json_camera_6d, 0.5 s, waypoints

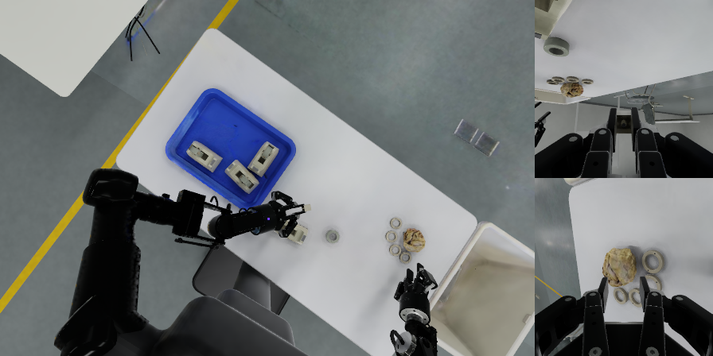R 458 286 894, 40 -51 76, -45 61 65, 39. L 97 92 852, 81 -13 58, -19 -98 4, 17. Camera 1003, 0 -3 -100
{"right": {"position": [0.458, 0.286, 0.894], "rotation": [0.795, 0.606, -0.020, -0.452, 0.613, 0.648], "gripper": 0.039}, "left": {"position": [0.097, 0.092, 0.852], "rotation": [-0.561, 0.142, 0.815, -0.189, -0.981, 0.040], "gripper": 0.017}}

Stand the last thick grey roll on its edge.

{"right": {"position": [0.323, 0.252, 0.945], "rotation": [0.539, 0.729, 0.422, -0.831, 0.380, 0.405], "gripper": 0.039}, "left": {"position": [0.097, 0.092, 0.852], "rotation": [-0.561, 0.142, 0.816, -0.189, -0.981, 0.040], "gripper": 0.011}}
